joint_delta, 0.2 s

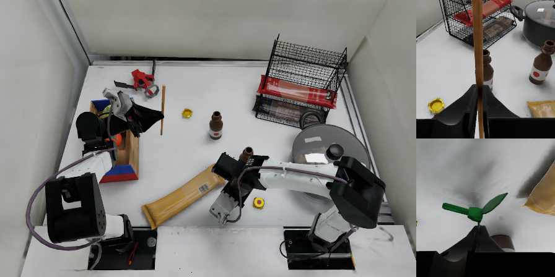R joints 61 92 54 -43 0 -83, 173 -62 34, 7 15 -99, 58 80 16, 0. L joints 9 79 35 64 75 -18, 325 189 245, 40 -91 9, -92 -40 0, 6. Camera -155 46 951, 49 -1 -87, 0 -100 1

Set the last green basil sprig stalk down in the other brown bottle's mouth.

R494527489525499496499 L500500500500500500494
